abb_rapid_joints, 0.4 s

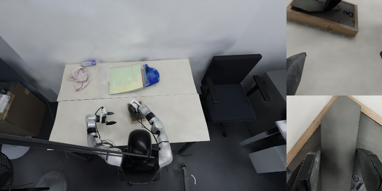R joints -91 -7 57 61 50 50 20, 394 55 42, 37 43 -83, 77 -64 1, 38. L joints -43 57 -15 47 -37 7 -89, 304 207 85, 22 -89 -39, -89 -35 29, 81. Camera -120 -19 1192, 49 1 -87, 2 -100 0
T_ROB_R: MoveAbsJ [-91.3,-6.7,57.3,60.8,50.1,50.1,19.8], vmax, fine, tool0;
T_ROB_R: g_MoveTo 38.3;
T_ROB_L: MoveAbsJ [-42.7,57.2,-15.3,46.7,-36.9,6.7,-89.2], vmax, fine, tool0;
T_ROB_L: g_MoveTo 81.0;

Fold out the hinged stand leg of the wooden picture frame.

T_ROB_R: MoveAbsJ [-76.0,-21.2,50.2,29.8,54.8,42.5,6.6], vmax, fine, tool0;
T_ROB_R: g_MoveTo 31.8;
